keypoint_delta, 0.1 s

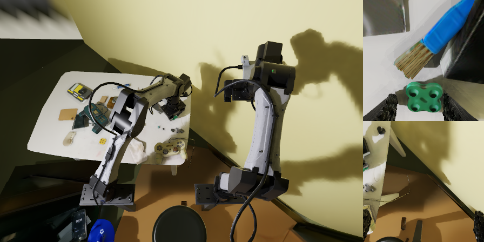R 215 550 417, -4 88 47, 100 3 2, 94. L -19 849 502, -1 100 -2, 79 2 62, 44. Camera 862, 2 87 49, 100 -3 0

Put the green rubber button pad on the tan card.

R500500500 L502503502495499499505501507
